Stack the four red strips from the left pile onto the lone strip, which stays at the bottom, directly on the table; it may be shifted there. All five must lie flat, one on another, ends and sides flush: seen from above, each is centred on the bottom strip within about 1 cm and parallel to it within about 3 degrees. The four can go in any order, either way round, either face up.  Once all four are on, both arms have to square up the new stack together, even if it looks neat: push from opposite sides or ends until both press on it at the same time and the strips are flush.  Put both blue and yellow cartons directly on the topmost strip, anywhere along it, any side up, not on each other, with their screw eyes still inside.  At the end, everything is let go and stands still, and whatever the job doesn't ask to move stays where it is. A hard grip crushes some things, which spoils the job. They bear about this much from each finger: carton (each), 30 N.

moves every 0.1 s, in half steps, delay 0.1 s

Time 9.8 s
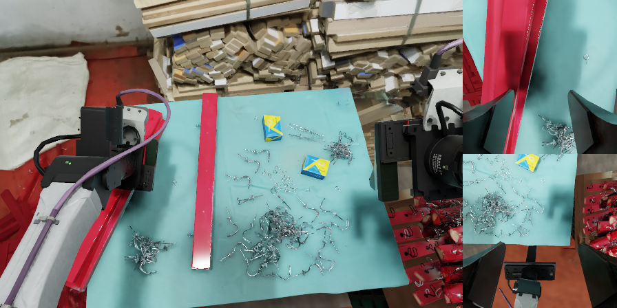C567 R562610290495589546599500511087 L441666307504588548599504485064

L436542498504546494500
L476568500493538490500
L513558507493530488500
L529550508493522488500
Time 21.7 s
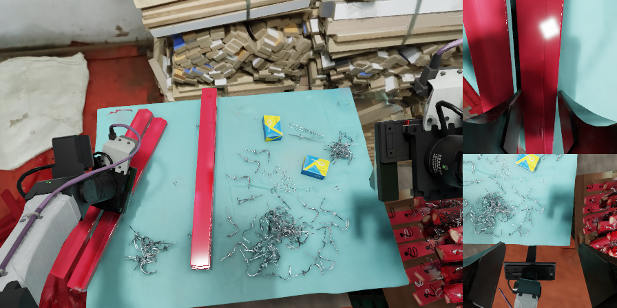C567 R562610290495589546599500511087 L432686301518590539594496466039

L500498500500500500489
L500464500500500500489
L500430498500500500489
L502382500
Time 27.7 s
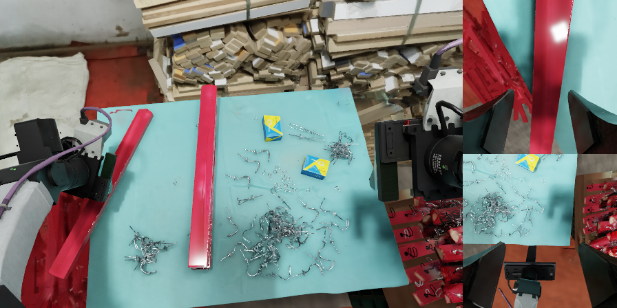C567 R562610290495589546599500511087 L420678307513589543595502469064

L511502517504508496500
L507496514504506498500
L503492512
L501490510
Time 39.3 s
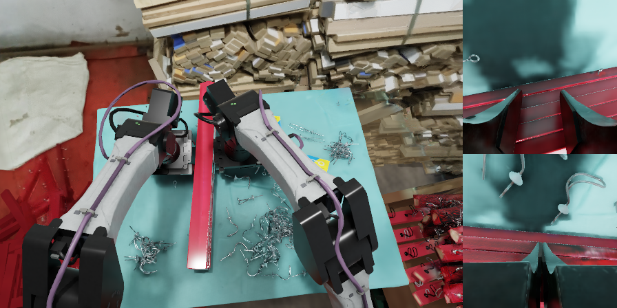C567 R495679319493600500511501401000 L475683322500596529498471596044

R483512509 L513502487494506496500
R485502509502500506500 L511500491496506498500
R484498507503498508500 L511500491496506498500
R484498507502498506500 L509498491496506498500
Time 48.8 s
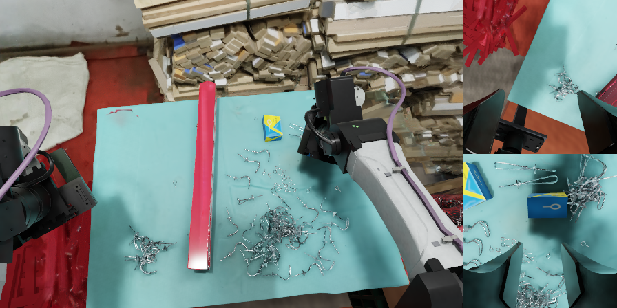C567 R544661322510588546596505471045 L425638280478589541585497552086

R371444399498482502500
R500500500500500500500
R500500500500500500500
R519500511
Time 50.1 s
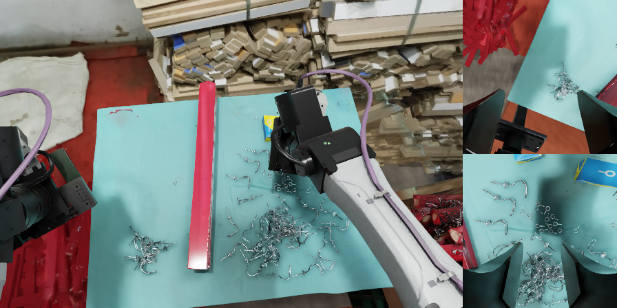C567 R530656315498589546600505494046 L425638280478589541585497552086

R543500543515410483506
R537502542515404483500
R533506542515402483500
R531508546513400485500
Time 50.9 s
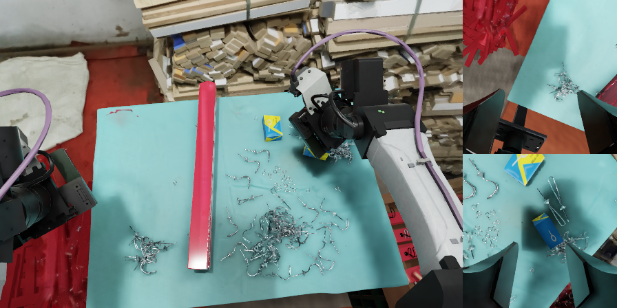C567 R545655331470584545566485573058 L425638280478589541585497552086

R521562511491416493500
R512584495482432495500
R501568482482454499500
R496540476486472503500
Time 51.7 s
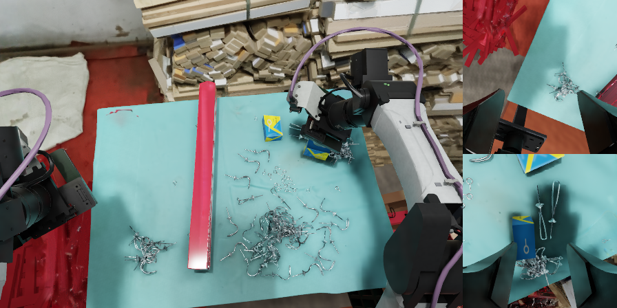C567 R549666335460587528531485594059 L425638280478589541585497552086

R501504486492498505500
R499504490494498504500
R498504494
R498506496
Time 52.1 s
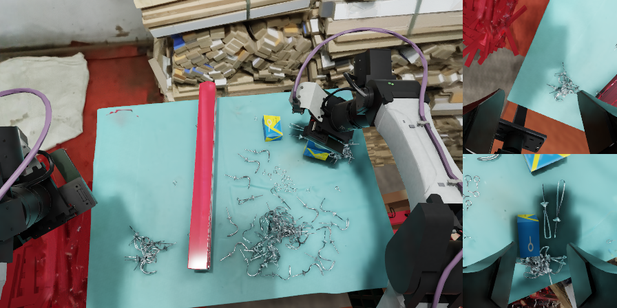C567 R549666333458587525531487594059 L425638280478589541585497552086

R500506498
R502506500
R502504500
hold
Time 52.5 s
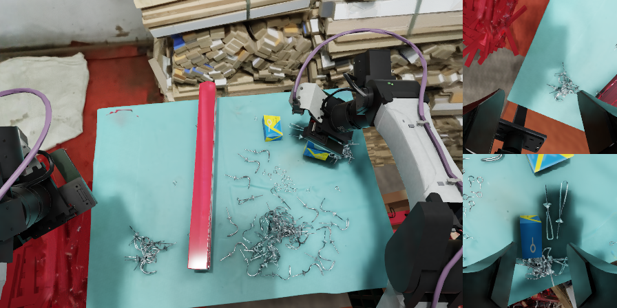C567 R549666333457587524530489595059 L425638280478589541585497552086

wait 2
R506528496494502498500
R513556489486504499500
R513572487482504499500
R509576485480504499500
R503552488486502499493
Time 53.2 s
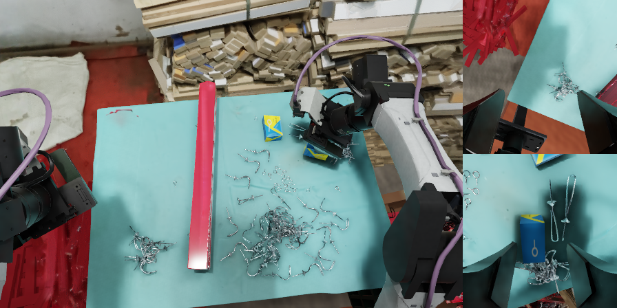C567 R550675332457589518532496595059 L425638280478589541585497552086

R499530490492502499493
R500514494498500498486
R500508494498500498490
R500508494498500498493
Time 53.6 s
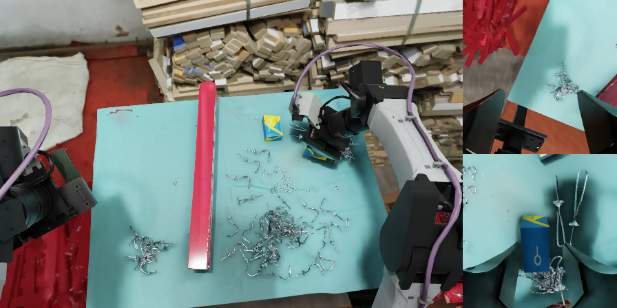C567 R550677332457589516532499595047 L425638280478589541585497552086

R500508494
R500508494
R500508494
R500508494
R502508496
R502504498
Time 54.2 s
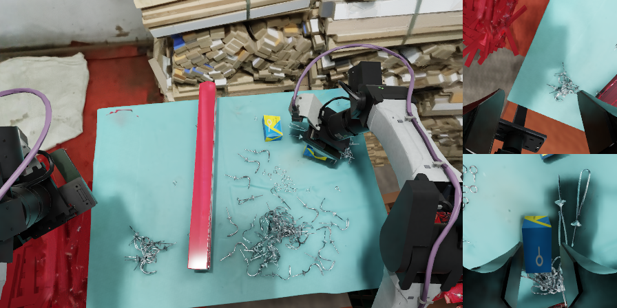C567 R550678331457589515532499595043 L425638280478589541585497552086

hold
hold
hold
hold
hold
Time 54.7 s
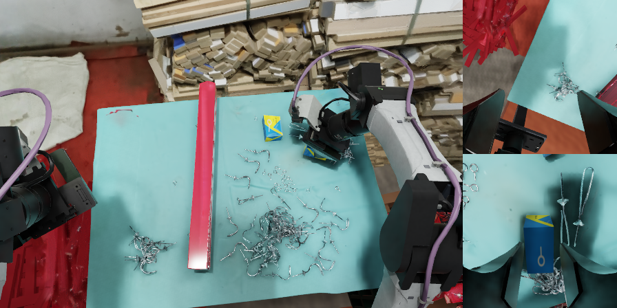C567 R551678331458589514532500595043 L425638280478589541585497552086

hold
R500500502502500500493
R500500500500500500493
R500500500500500500486
R500498502502500500486
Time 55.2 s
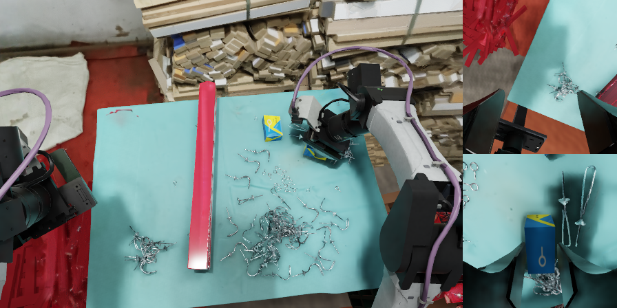C567 R551679330458590514532500595035 L425638280478589541585497552086

R500498502502500500487
R500498502500500500491
R500498502500500500493
R500498502500500500493
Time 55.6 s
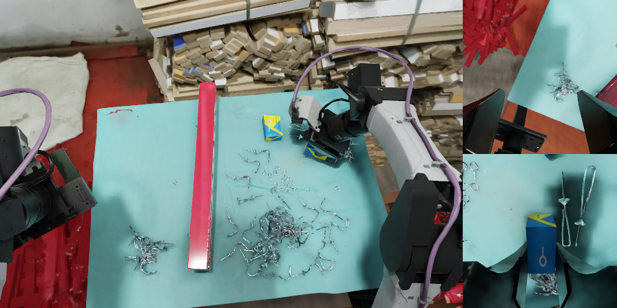C567 R551679330458590514532500595029 L425638280478589541585497552086

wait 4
R500498504
R500498504
R500496504
R498462504
R498426504
R483386487500512502490
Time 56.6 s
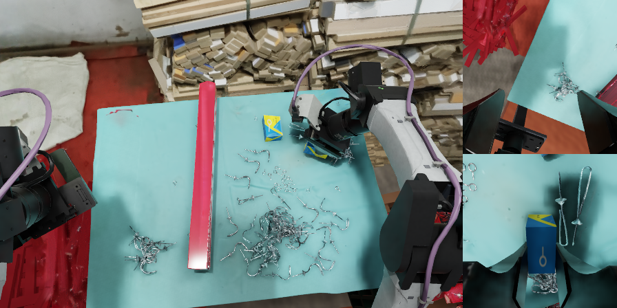C567 R551676332458589516532498595029 L425638280478589541585497552086

R467364462494522504490
R424382421489548509490
R387388401493570511490
R364410387495586514490
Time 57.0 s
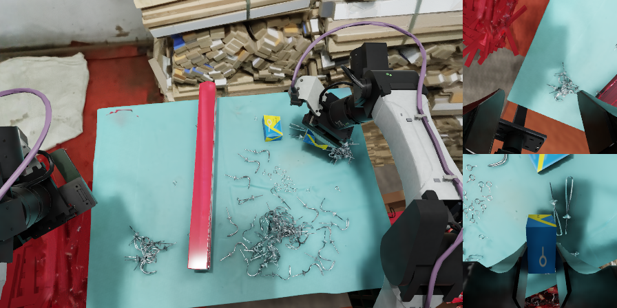C567 R542660326460590520546500589029 L425638280478589541585497552086

R361430401497598516490
R372444422501608516490
R379448432503616516490
R381448432505620518490
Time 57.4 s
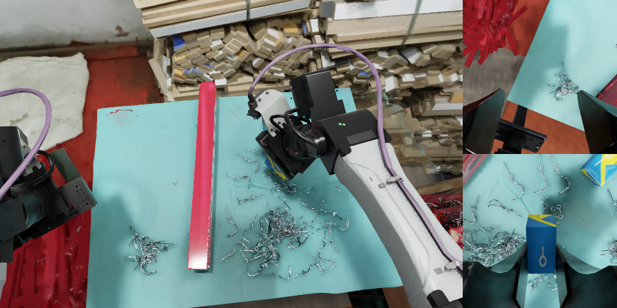C567 R518652308469590531577504564029 L425638280478589541585497552086

R383444430507622518490
R389448427509616517490
R393450427509612515490
R401472433507588512490
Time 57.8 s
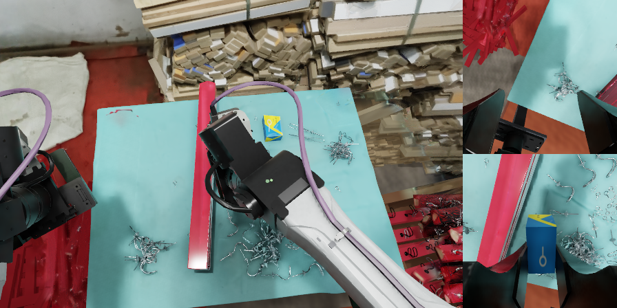C567 R497647295481589542595507529029 L425638280478589541585497552086

R410510438504564504490
R453558457497544492490
R485578479495532484490
R508560499497524486490
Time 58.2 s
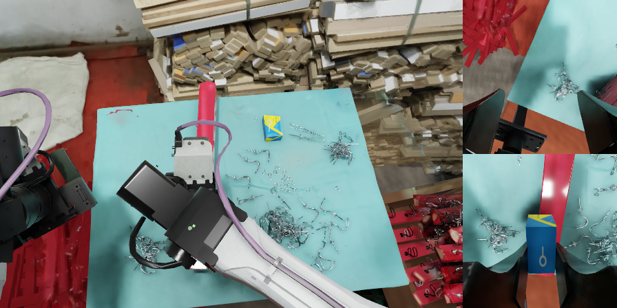C567 R480649284490589545599509505029 L425638280478589541585497552086

R517542509499518488490
R520528505501512490490
R522522499501510490490
R522518499501508490490
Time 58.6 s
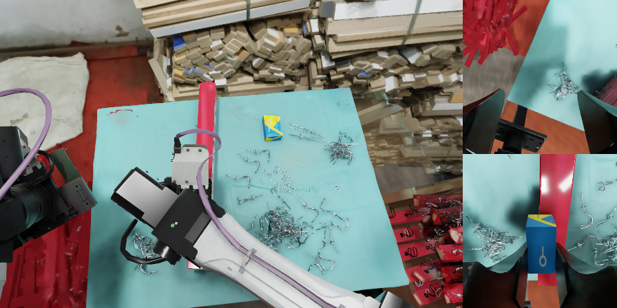C567 R479655285495590544600505499029 L425638280478589541585497552086

R522516499501506490490
R524516500501506490490
R524514500501506492490
R524514500501506492490
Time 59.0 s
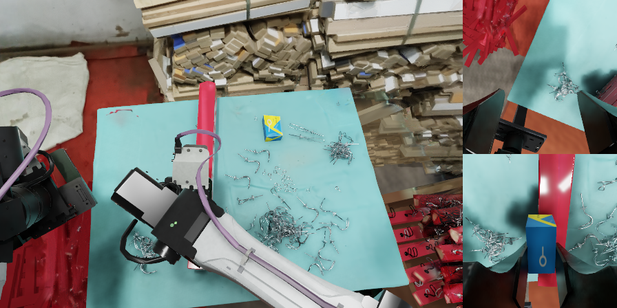C567 R479656285496590544600505498029 L425638280478589541585497552086

R522514499501506492490
R516506499502504494490
R512502501502504496490
R510502501
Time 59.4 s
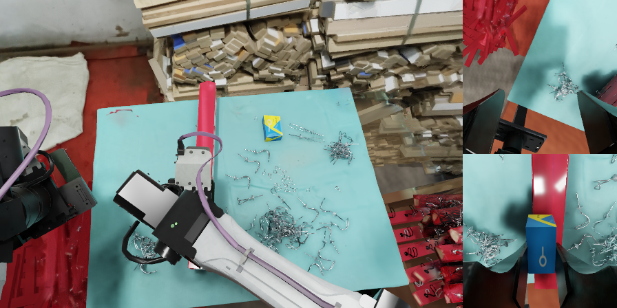C567 R480657285499590544600503497029 L425638280478589541585497552086

R506502500
R504500498
R504500498
R504500498
R504500498
R504500498
R504500498
R504500498
R504500498
R504500498
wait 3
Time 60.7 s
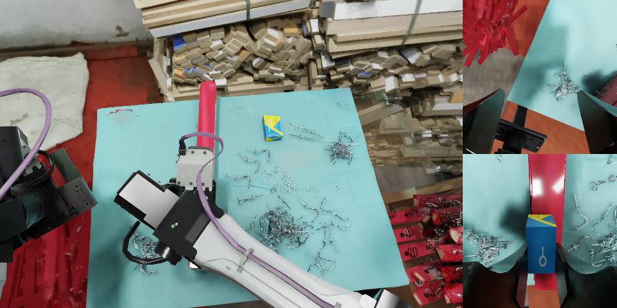C567 R481657285500589545600502496029 L425638280478589541585497552086

R502502498500498498532
R502504498500500498532
R498500500500498500523
R490492505
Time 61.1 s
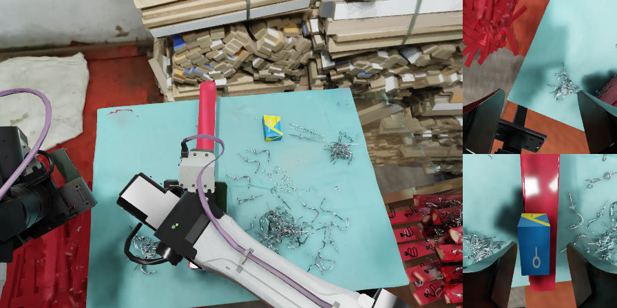C567 R483659284503590544600499495060 L425638280478589541585497552086

R486452507502498506500
R486414505502498506500
R482378507503498508500
R482366507503498508500
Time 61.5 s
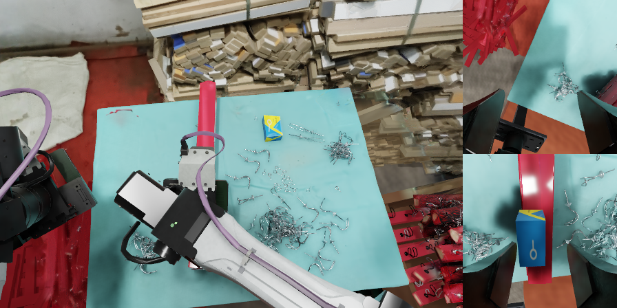C567 R483653284503590544600499495060 L425638280478589541585497552086

R519424541502496502500
R553484577502494498500
R580528611502492494500
R577524633508488501500
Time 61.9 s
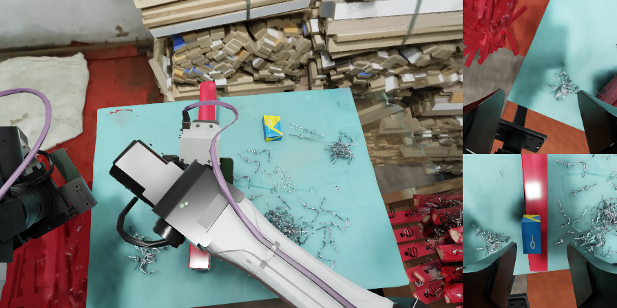C567 R492644293507590544600496493060 L425638280478589541585497552086

R552504643517482515506
R538494648521476519506
R534490652523474520506
R537494660523474518500
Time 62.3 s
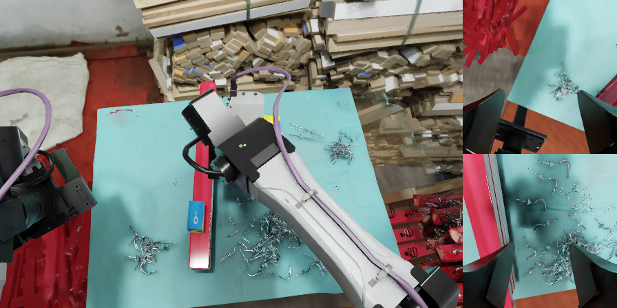C567 R506648310508589545600495493066 L425638280478589541585497552086

R537506662523474516500
R535514668523472514500
R529516666525472516500
R525512665527474516500
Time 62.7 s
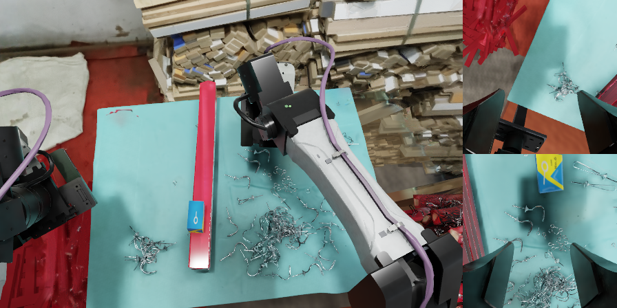C567 R520654329504588547600497497067 L425638280478589541585497552086

R507532632521476515505
R491550603517478513505
R475562570511480511500
R468564556509484509500
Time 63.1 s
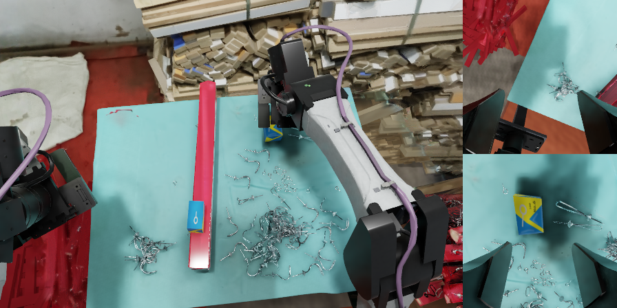C567 R528663342502588547600498501072 L425638280478589541585497552086

R467544546509486511500
R469522540511488511500
R471502540515490511500
R471494540515490511500
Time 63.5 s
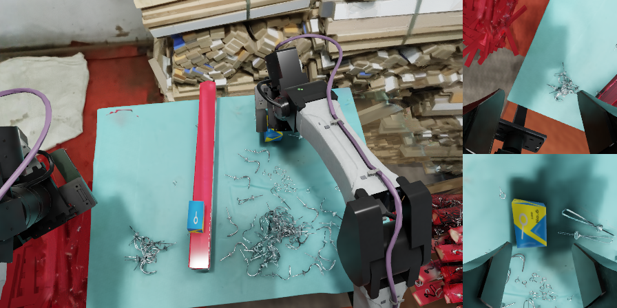C567 R528671343501589545600497503072 L425638280478589541585497552086

R473494538515492511500
R472494536513492511500
R476494534513492509500
R482496527511494507500
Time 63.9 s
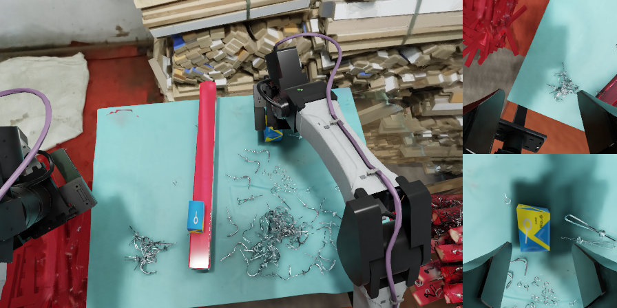C567 R526671345498588547600499505072 L425638280478589541585497552086

R487492521508496505500
R493488515506498504500
R497490510
R498492506
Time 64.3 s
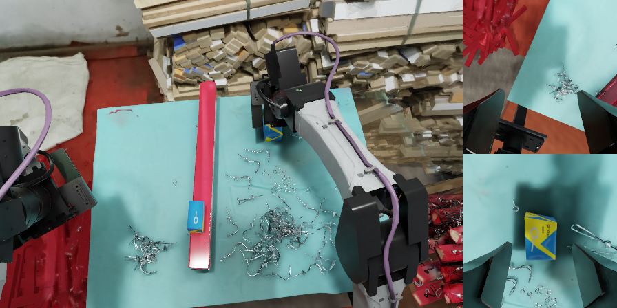C567 R525671347495586550600502507072 L425638280478589541585497552086

R500494504
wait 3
R500520496496502498500
R502540494490502497500
R502552494488502497500
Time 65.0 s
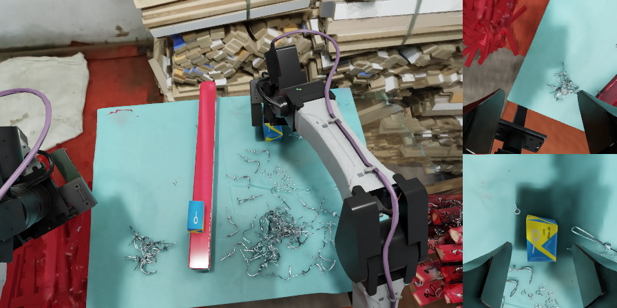C567 R524672348494586550600502507072 L425638280478589541585497552086

R503552492488502497500
R503534490492502497493
R503516492496502498493
R504508494496502498486
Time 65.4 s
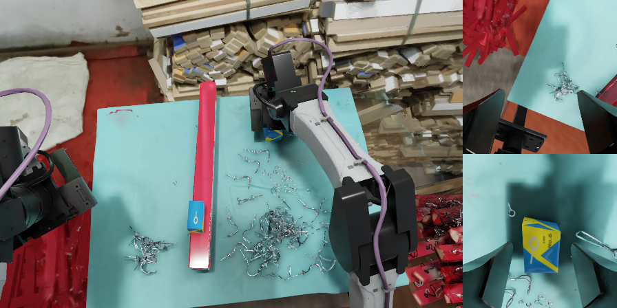C567 R524678348496589546600501507065 L425638280478589541585497552086

R504506494496502500486
R504506494498502500489
R503506492
R501506492
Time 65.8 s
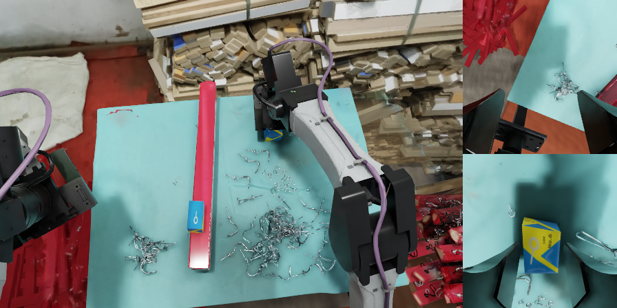C567 R524678348496589546600501507052 L425638280478589541585497552086

R503506492
R503506492
R503506492
R502506494
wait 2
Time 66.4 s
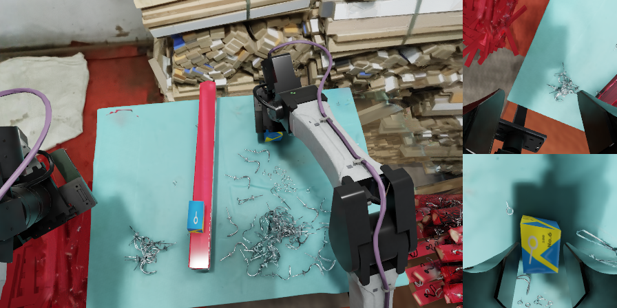C567 R525679347496589545600501507051 L425638280478589541585497552087

hold
R500496500
R500496500
R500496500
R498494500
R498494502
R500494502
R500494502500500500493
R500494502500500500493
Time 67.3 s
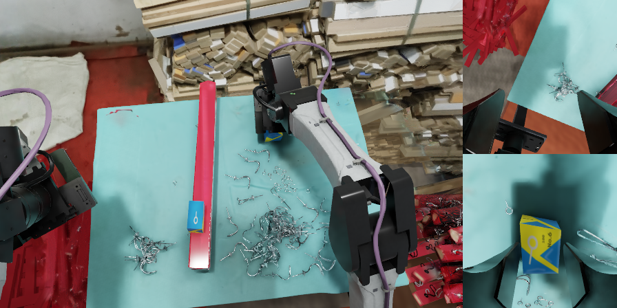C567 R525680347496589545600501507050 L425638280478589541585497552087

R498494500500500500486
R500494502500500500486
R500494502500500500490
R500494502500500500493
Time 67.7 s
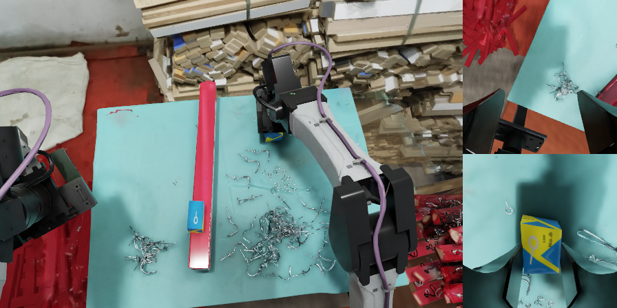C567 R525680347496589545600501507041 L425638280478589541585497552087

R500496500500500500493
R500494502
R500496500
hold
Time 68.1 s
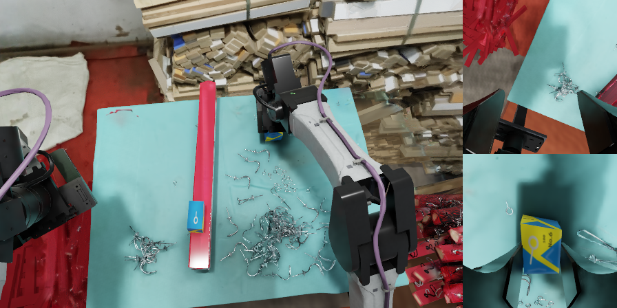C567 R525679347496589545600501507041 L425638280478589541585497552087

hold
R502502496
hold
R500466498
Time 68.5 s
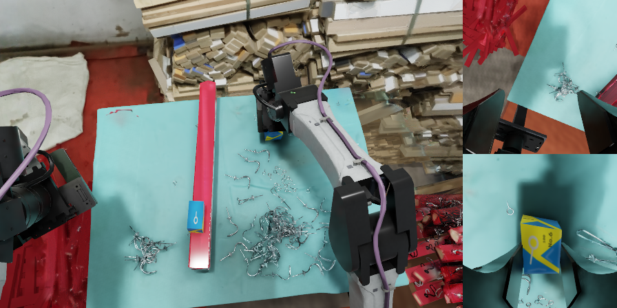C567 R525679347496589545600501507041 L425638280478589541585497552087

R500432498
R487386491
R476360476502502502490
R442374436500506504490
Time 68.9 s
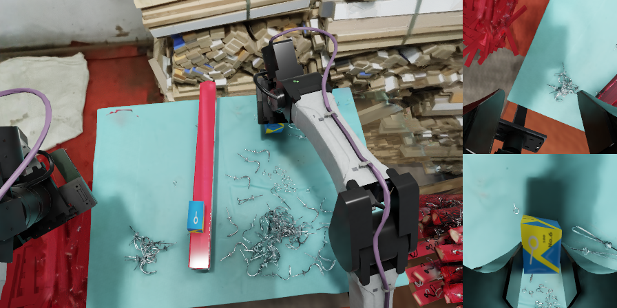C567 R524669349495589546600502507041 L425638280478589541585497552087

R411396400500508504490
R390418381500512504490
R388436379500514504490
R400458383500518504490
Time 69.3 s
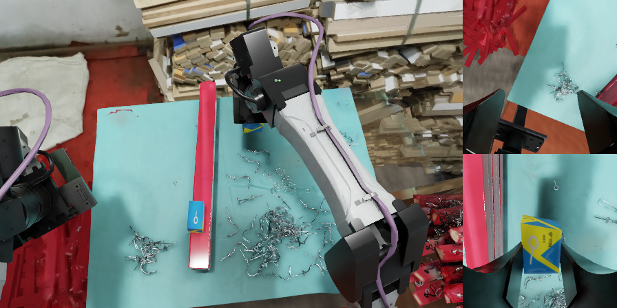C567 R507650337491587549600506507041 L425638280478589541585497552087

R408470388500522502490
R417500395498520498490
R419524403498518496490
R453556435495516490490
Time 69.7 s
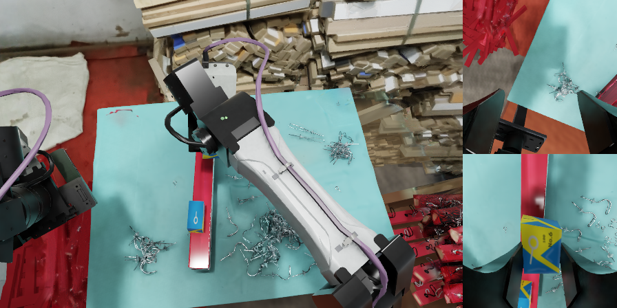C567 R485646317490587549599510503041 L425638280478589541585497552087

R486578465493514486490
R507572491495512486490
R517568509495512486490
R513560509497508486490
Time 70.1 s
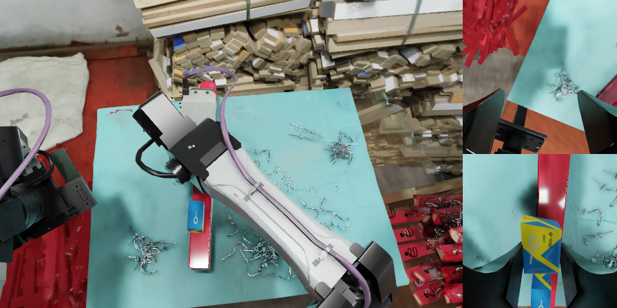C567 R481651311494588546600507500041 L425638280478589541585497552087

R513558507497506488490
R513550507497504488490
R513542507499504490490
R509536509501504492490
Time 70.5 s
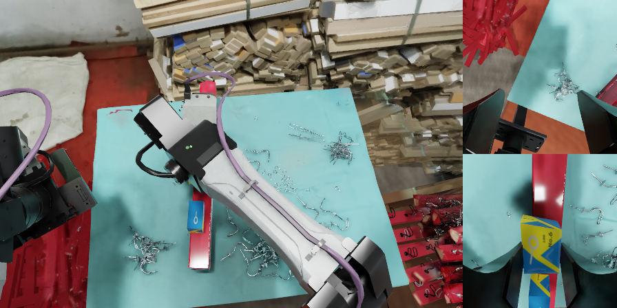C567 R482655310496590544600505499041 L425638280478589541585497552087

R509536509501504492490
R509536509501504492490
R509534509501504492490
R507530510500502494490
